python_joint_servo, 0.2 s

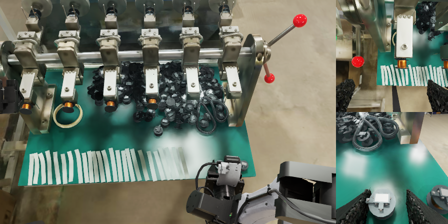R joints 71 94 14 14 64 64, 209 -174 12, 91 -13 -40, -14 -99 0, 47. L joints 12 78 98 -84 7 10, 276 351 296, 45 -2 -89, 1 -100 2, 94. Camera -76 4 841, 49 -3 -87, -5 -100 1
right.servo_j([1.243, 1.641, 0.237, 0.247, 1.114, 1.123])
right.gripper.move(0.047)
left.servo_j([0.210, 1.353, 1.714, -1.471, 0.119, 0.167])
left.gripper.move(0.094)

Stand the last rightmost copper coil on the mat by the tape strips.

right.servo_j([1.241, 1.649, 0.237, 0.231, 1.129, 1.137])
